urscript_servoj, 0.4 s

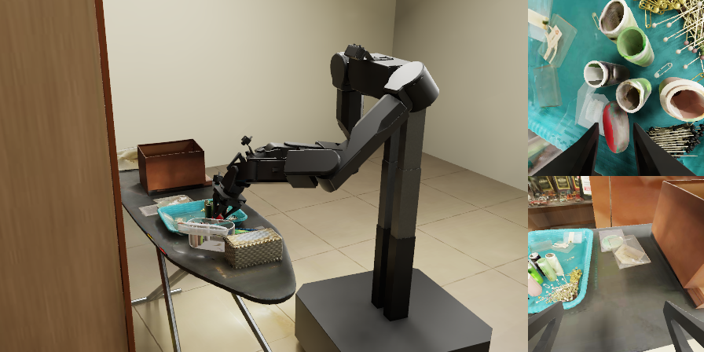R joints 3 5 -2 -104 -6 -1 32, 449 -239 107, 93 -2 -36, -3 -100 -2, 99. L joints 52 -5 -65 53 21 -24 -54, 567 -22 38, 41 -17 -90, -89 -30 -35, 34. Camera 1033 1686 823, -32 -88 -34, -94 34 0
servoj([0.0573, 0.0800, -0.0381, -1.8176, -0.0981, -0.0149, 0.5555]) # right
rq_move(2) # right
servoj([0.9035, -0.0800, -1.1258, 0.9181, 0.3616, -0.4117, -0.9422]) # left
rq_move(169) # left

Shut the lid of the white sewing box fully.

servoj([0.8785, -0.1404, -1.0896, 1.1619, 0.3427, -0.2658, -1.0907]) # left
rq_move(168) # left
